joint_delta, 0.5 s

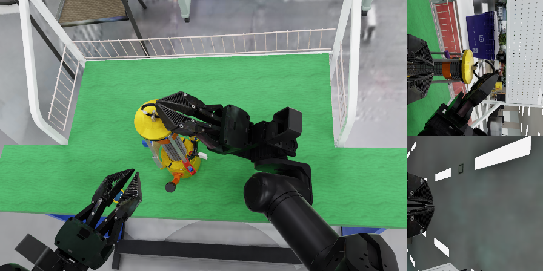R joints -31 -21 63 -60 -92 -45 82, 449 -1 307, 2 73 68, 100 -2 0, 5. L joints 13 60 -52 -142 25 1 43, 351 61 215, 90 -40 -14, -41 -91 0, 11. Camera 160 -200 874, 38 19 -91, 10 -98 -16

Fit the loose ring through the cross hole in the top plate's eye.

R500498500496501500497515
